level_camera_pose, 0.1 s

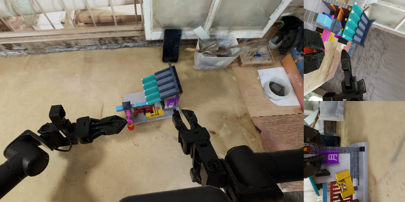R 104 580 214, -17 50 85, -98 -1 -19, 14. L -99 592 175, 98 0 20, 19 -34 -92, 3. Camera 718, 0 91 40, 100 0 0
R526645304483550585402499481014 L475648294598500520519466408003

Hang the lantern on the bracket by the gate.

R526645304483550585402499481015 L475649294598501520519469407000
